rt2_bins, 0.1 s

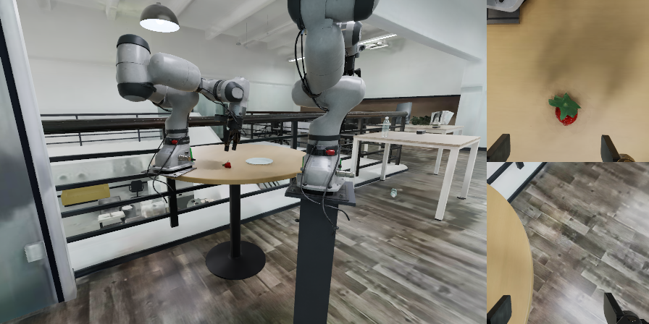R 346 -401 380, 46 0 -89, 1 -100 1, 89. L 87 96 92, -11 16 -98, 99 2 -11, 88. Camera -931 -408 300, 90 38 -23, 39 -92 0

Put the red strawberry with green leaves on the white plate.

0 128 128 128 128 128 128 0 127 128 126 128 128 128 0
